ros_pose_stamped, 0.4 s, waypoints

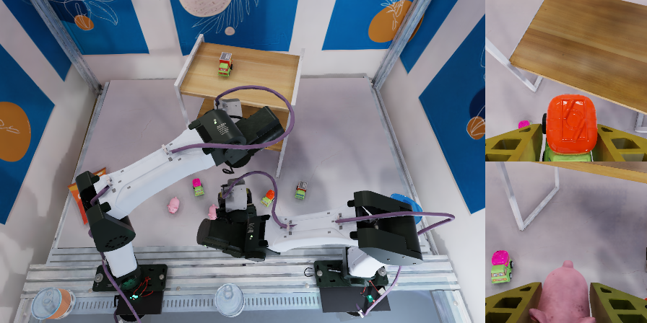R 197 16 144, 91 12 -39, 13 -99 1, 31. L 289 24 278, 69 14 -71, 14 -99 -6, 31. Camera -110 -11 850, 50 0 -87, -2 -100 -1
right_pose: {position: {x: 0.1969, y: 0.0158, z: 0.1440}, orientation: {x: -0.832, y: -0.057, z: -0.551, w: 0.034}}
right_gripper: {position: 0.0314}
left_pose: {position: {x: 0.2893, y: 0.0244, z: 0.2781}, orientation: {x: -0.924, y: -0.053, z: -0.375, w: 0.052}}
left_gripper: {position: 0.0306}

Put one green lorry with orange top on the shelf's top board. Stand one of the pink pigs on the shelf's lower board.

right_pose: {position: {x: 0.3005, y: -0.0103, z: 0.2148}, orientation: {x: -0.826, y: 0.104, z: -0.550, w: -0.073}}
right_gripper: {position: 0.0258}
left_pose: {position: {x: 0.3275, y: 0.0936, z: 0.3926}, orientation: {x: -0.908, y: 0.123, z: -0.398, w: -0.050}}
left_gripper: {position: 0.0253}
